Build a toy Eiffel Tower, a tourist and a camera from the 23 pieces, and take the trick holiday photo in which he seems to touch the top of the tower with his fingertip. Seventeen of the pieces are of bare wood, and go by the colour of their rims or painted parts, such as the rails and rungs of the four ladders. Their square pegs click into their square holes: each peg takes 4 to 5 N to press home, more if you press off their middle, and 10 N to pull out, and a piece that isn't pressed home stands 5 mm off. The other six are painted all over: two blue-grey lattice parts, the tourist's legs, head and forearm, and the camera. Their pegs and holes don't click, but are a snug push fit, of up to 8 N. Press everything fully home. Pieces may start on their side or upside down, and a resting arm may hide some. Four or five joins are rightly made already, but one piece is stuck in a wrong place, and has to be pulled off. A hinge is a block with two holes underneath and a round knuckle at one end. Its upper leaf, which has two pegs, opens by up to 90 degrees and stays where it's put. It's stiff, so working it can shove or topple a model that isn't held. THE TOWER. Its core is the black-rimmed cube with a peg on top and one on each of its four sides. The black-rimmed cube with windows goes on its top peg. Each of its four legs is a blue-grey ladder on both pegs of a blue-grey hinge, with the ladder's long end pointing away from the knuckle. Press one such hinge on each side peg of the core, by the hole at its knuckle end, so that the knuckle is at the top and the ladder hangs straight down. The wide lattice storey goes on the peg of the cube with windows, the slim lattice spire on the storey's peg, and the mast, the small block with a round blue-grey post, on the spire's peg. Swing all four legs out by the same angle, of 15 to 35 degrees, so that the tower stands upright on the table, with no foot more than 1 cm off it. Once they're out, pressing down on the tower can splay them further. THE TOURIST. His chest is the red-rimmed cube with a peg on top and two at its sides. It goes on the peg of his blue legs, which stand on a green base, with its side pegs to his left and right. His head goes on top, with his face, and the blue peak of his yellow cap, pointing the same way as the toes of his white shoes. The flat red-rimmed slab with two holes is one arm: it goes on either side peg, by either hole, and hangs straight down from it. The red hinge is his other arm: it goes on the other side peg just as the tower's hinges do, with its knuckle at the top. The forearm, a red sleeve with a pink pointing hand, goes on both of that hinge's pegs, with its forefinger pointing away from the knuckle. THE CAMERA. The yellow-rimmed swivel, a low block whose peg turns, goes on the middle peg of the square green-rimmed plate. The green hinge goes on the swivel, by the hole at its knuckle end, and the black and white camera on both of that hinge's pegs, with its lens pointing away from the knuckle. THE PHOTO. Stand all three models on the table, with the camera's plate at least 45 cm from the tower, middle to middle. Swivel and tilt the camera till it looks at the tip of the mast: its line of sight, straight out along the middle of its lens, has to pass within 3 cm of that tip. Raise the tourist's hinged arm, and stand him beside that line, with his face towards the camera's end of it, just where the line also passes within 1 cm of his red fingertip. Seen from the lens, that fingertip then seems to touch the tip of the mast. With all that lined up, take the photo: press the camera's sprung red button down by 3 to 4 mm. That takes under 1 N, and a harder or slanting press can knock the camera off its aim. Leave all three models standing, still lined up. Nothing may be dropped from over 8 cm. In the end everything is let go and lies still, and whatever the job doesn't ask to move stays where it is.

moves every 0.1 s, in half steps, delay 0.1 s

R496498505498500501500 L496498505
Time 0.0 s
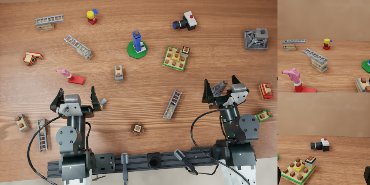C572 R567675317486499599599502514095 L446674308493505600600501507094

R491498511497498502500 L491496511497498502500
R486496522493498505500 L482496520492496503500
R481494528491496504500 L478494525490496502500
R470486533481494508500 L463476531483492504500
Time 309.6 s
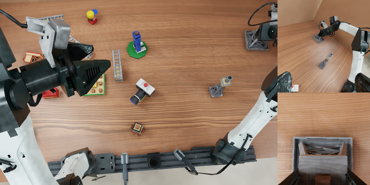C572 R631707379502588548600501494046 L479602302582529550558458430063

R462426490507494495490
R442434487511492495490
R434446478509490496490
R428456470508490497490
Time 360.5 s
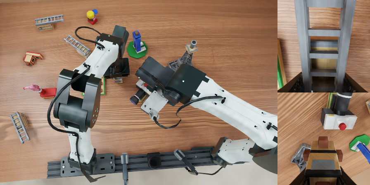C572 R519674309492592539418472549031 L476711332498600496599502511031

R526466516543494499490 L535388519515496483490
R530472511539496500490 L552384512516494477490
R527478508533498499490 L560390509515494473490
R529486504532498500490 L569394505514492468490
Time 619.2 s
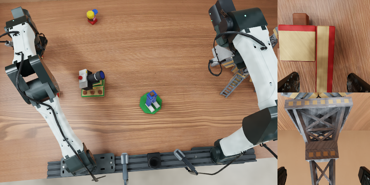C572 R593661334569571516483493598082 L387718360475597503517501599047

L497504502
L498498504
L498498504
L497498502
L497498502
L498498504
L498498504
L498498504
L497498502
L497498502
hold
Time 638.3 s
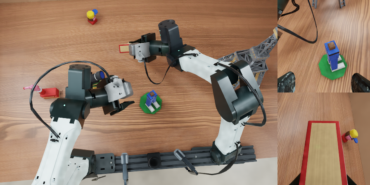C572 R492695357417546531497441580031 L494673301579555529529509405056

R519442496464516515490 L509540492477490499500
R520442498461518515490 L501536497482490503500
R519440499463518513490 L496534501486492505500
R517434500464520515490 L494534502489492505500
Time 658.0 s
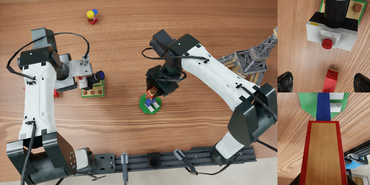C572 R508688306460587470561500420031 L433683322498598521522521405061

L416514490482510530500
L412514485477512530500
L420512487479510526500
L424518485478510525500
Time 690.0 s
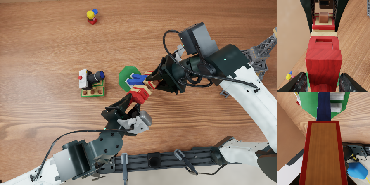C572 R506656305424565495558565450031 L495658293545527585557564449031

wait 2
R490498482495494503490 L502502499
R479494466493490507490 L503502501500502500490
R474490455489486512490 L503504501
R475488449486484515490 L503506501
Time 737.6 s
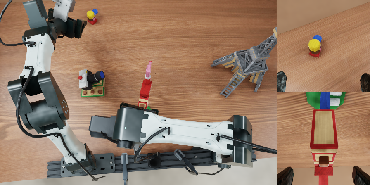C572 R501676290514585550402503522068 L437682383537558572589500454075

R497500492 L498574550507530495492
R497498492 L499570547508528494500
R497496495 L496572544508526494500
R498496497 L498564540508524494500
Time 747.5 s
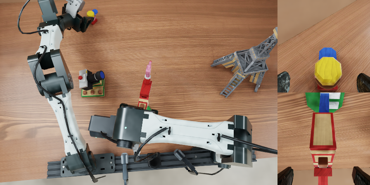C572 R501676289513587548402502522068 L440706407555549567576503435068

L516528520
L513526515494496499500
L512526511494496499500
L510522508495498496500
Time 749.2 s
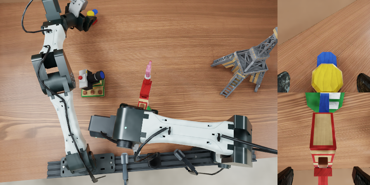C572 R501676289513587548402502522068 L443709409556550566576502435068

L499506503
L497500502
hold
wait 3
L497500502500498500460
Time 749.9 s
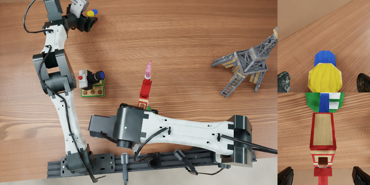C572 R501676289513587548402502522068 L443709409555550566576501435068

L498500501500500500460
L498500501500500500472
L498500501500500500485
L500500500500500500486
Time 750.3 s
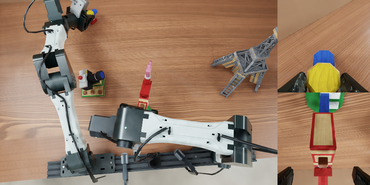C572 R501676289513587548402502522068 L443709409555550566577501436033

L500500500500500500486
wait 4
L500474500
L500450500
L488440489501498502490
L475428481503498505490
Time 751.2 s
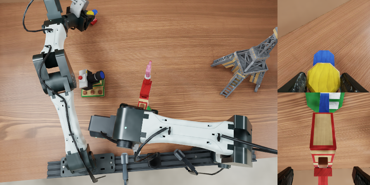C572 R501676289513587548402502522068 L443709408556553564577497436033

L472428456505496507490
L463428433508496509490
L466432448511498509490
L467442445510498510490
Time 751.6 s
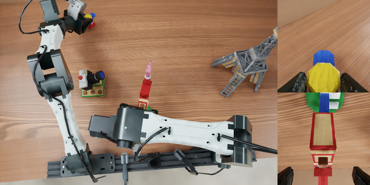C572 R501676289513587548402502522068 L439705400553555564579496438033

L467454435508498512490
L465462422505498511490
L458456422508498512490
L457454420510498510490
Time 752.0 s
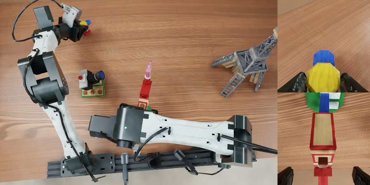C572 R501676289513587548402502522068 L435705389551559563580495440033

L461456422510498510490
L466458419510498510490
L466462416508500509490
L467464418510500508490
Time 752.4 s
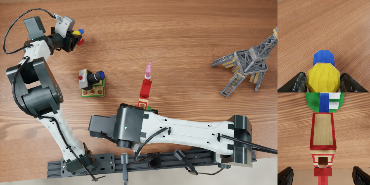C572 R501676289513587548402502522068 L430704376547561564582497443033

L466464416510500508490
L470468414511502505490
L475466418511502505490
L475466415511502502490
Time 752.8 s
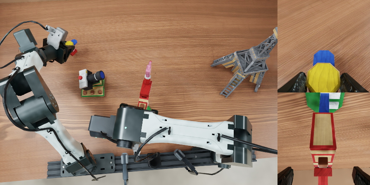C572 R501676289513587548402502522068 L423703363543562565584498446033

L480468412510504500490
L480470414510504500490
L480470414513504501490
L481472413514504503490
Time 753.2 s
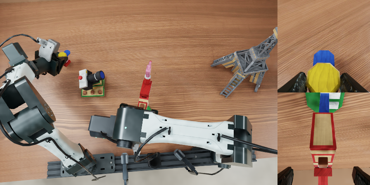C572 R501676289513587548402502522068 L417703348541563566586497449033

L484472417514504500490
L484472417516504501490
L485474415516504501490
L486474417517502503490
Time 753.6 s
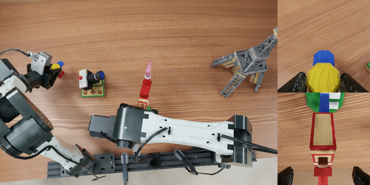C572 R501676289513587548402502522068 L412703336540562567588495452033

L485474418518502502490
L485476418518502502490
L484476421519502504490
L487476421522502504490
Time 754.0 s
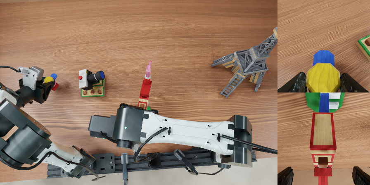C572 R501676289513587548402502522068 L407702322539560570590493456033

L487474421523502506490
L486474424525500507490
L485484430526500509490
L489492439524502510490
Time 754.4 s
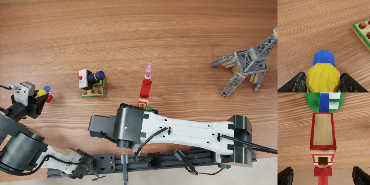C572 R501676289513587548402502522068 L403702309537557574591493460033

L496500449523502508490
L504502471519504506490
L510512486515504504490
L513518498514504503490
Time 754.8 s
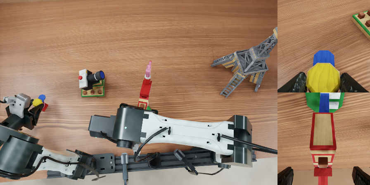C572 R501676289513587548402502522068 L400703302535555576591499459033

L515522497512502499490
L513520498510500498490
L513512498510500498490
L513510498510498498490
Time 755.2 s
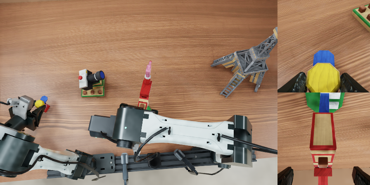C572 R501676289513587548402502522068 L400707302535554576591500458033

L513510498510498498490
L513506498509498496490
L513504498508498494490
L513502498508498494490
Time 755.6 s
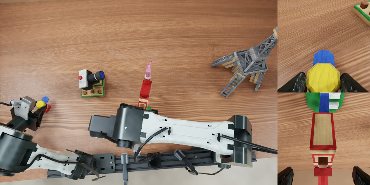C572 R501676289513587548402502522068 L400709303535554577591501458032

L514502495508498494490
L514504495507498495490
L514504495507500495490
L514504495505500497490
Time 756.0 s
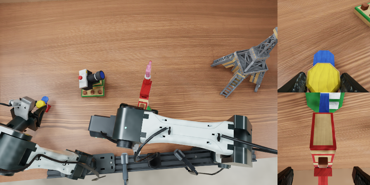C572 R501676289513587548402502522068 L400709303535553578591501459032

L514504495
L514504495
L514504495
L514504495
L514504495
L514504495
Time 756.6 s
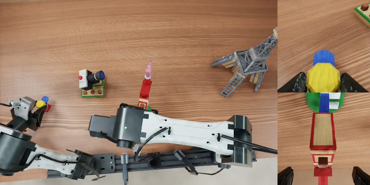C572 R501676289513587548402502522068 L400709303535552578591501459032

L513504494
L511504495
L507504495
L507502495
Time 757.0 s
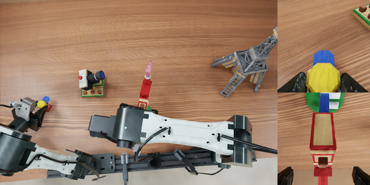C572 R501676289513587548402502522068 L401709303535550579591501459032

L505502497
L505504497
L505504497
L505502497
L505502497
L505504497
L505504497
L505504497
L505502497499500498538
L507504495499500498538
L502502496500500500523
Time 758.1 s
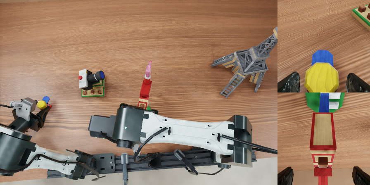C572 R501676289513587548402502522068 L402710302536550579591500459068

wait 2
L497498499
L486490490499500503500
L476482483
L462470466498502508500
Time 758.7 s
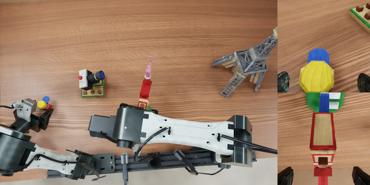C572 R501676289513587548402502522068 L402709300537550578591495459069

L453460457499504513500
L463446472489512515500
L477436492477520513500
L486438505468522510500
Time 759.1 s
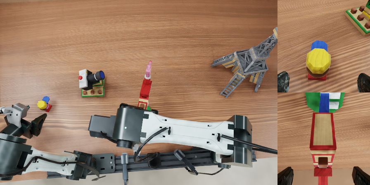C572 R501676289513587548402502522068 L399702295541553574590489457069

L491440511464522511500
L492452510457518508500
L494462509453516503500
L494466509450512505500
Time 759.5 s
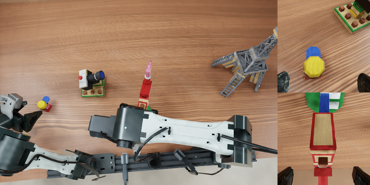C572 R501676289513587548402502522068 L400694297551566556583479449069

L494472509450510508500
L495478511448508509500
L492482510449508511500
L484488516453504516500
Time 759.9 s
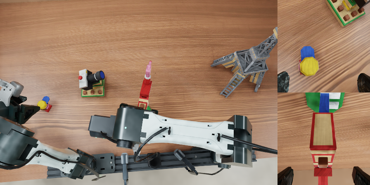C572 R501676289513587548402502522068 L401690299553578534579469448069

L479494519457502522500
L477496523459500528500
L475494527458500531500
L474494530459498536500
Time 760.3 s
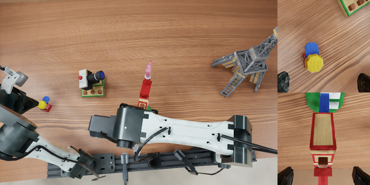C572 R501676289513587548402502522068 L399690304544588515581468450069

L474496530459498538500
L479496526460496540500
L481496525462494543500
L488496521463492545496
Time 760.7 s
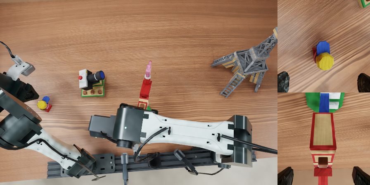C572 R501676289513587548402502522068 L398691310529596496584473453069

L491496518464492547500
L494496516465492548500
L496496512466492550500
L498498504468494549500
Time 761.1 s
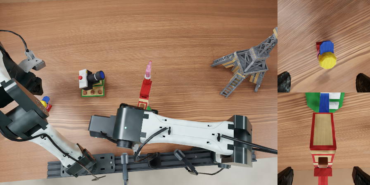C572 R501676289513587548402502522068 L401692313507597476588483456066

L499498498469494550500
L503502486468496549500
L509510474468496544500
L501506477475496534500
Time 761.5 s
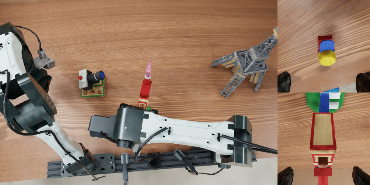C572 R501676289513587548402502522068 L404694312491593463590492457066

L492508478484496526500
L489508481489496520500
L490510482491498516500
L489508488494500516500
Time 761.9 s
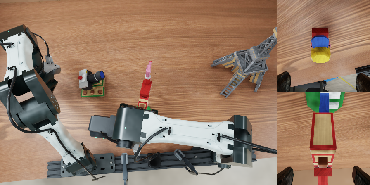C572 R501676289513587548402502522068 L405697309485588455591494458066

L492502491496500512500
L490502492498500511500
L487502495500498510500
L488502494500498510500
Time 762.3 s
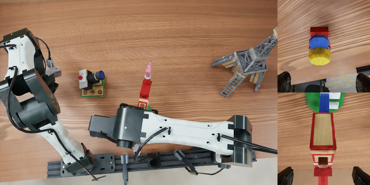C572 R501676289513587548402502522068 L405699307483587454590495458066

L489500495501500509500
L489496498501500509500
L489490498501500509500
L488488501501500509500
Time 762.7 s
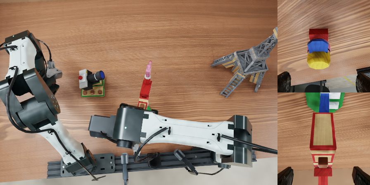C572 R501676289513587548402502522068 L405700307483587453590495458066

L488488501501500509500
L488488501501500509500
L488490501501500509500
L488490501502500510500
L488490501501500509500
L490488500501500509500
L490488502503500508500
L490488502504500509500
L490488502503500508500
L490488500501500509500
L490486502503500508500
L490488502503500508500
L486498497502498510500
L485508493502496510500
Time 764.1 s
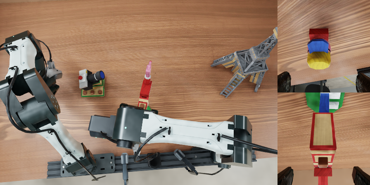C572 R501676289513587548402502522068 L405701306483587453590495458066

L483516485501496509500
L479516483501498509500
L481508486501500509500
L482502488500502510500
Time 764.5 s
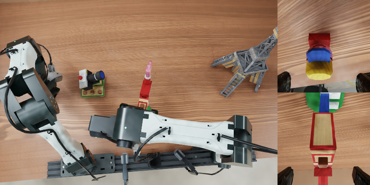C572 R501676289513587548402502522068 L403706304483587453591496459066

L483500490501502509500
L483500490500502507500
L483500490500502507500
L484496494501502509500
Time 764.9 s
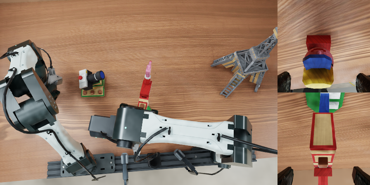C572 R501676289513587548402502522068 L403708303483587453591496459066

L487496495501502509500
L485496496500502507500
L486492497502502506500
L487492499502502506500
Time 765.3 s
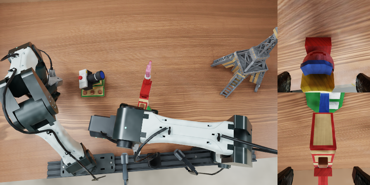C572 R501676289513587548402502522068 L402710302482586453591496459066

L490490500502502506500
L490490500502502506500
L488488501503502508500
L490488502503502508500
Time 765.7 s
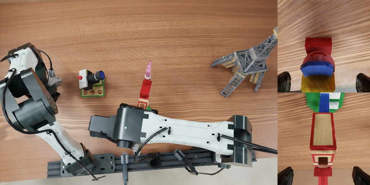C572 R501676289513587548402502522068 L402710302483586453591496459066

L490486502502502506500
L490486502502502506500
L488486504503502508500
L488486504503502508500
L488486504503500508500
L488486504503502508500
L488486504503502508500
L488486504503500508500
L490486502503500508500
L486482507503500508500
L482476513505500507500
L479474512506502508500
L477470513507502510500
L481476508504502509500
